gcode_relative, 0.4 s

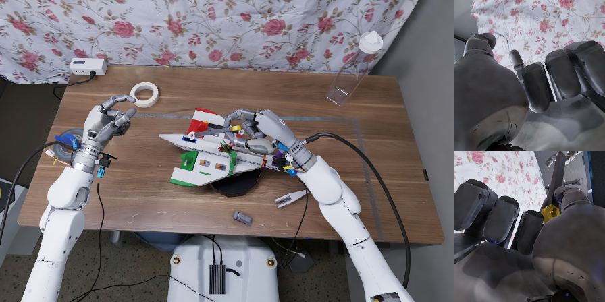R 480 7 374, -1 97 -24, -92 -10 -39, 7, tips -33 -159 228, -32 -172 229, -13 -144 135, 8 -147 132, 28 -154 129. L 554 253 358, 27 -95 17, 95 23 -22, 26, tips -59 147 224, -59 182 225, -25 147 126, -5 154 128, 13 161 121. Camera 149 4 947, 43 0 -90, 2 -100 1

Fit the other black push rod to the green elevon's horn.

T1 G91 G1 X-23.4 Y-3.0 Z23.7 A25.7 B12.4 C0.3 S0.0
T2 G91 G1 X-54.5 Y-84.4 Z7.9 A-18.1 B-9.2 C-6.4 S29.3
